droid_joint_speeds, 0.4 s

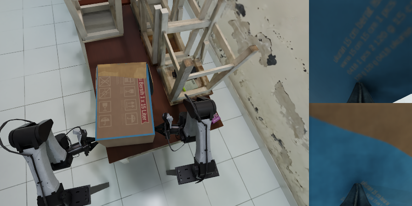R joints 0 144 26 73 -69 -9, 263 -151 129, 25 94 -25, 77 -34 -54, 0. L joints 3 144 23 76 71 10, 254 165 135, 28 -93 -23, -75 -36 55, 0. Camera 46 -36 1065, 37 -14 -92, -18 -98 7

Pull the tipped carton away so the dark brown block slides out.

[0.02, -0.06, -0.17, -0.08, -0.12, -0.18, 1.00, -0.01, -0.04, -0.20, -0.02, 0.07, 0.19, 1.00]
